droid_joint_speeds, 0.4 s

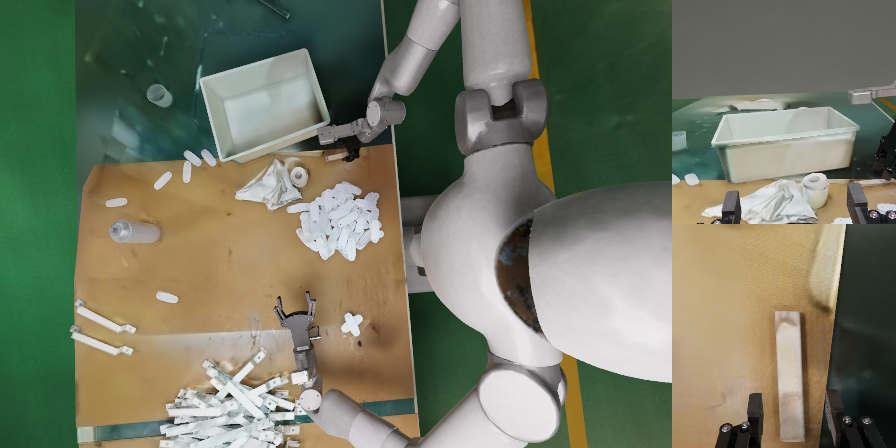R joints -14 94 -47 -125 88 6 -28, 237 -333 40, 40 7 -91, 17 -99 0, 41. L joints -51 45 95 -61 -93 -45 -73, 408 108 218, 10 -98 18, -99 -10 1, 69. Camera 287 -31 994, 0 -7 -100, -100 7 0

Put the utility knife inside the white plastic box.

[0.00, -0.20, 0.00, 0.14, -0.12, 0.07, 0.00, 0.48, 0.00, 0.00, 0.00, 0.00, 0.00, 0.00, 0.00, 0.00]
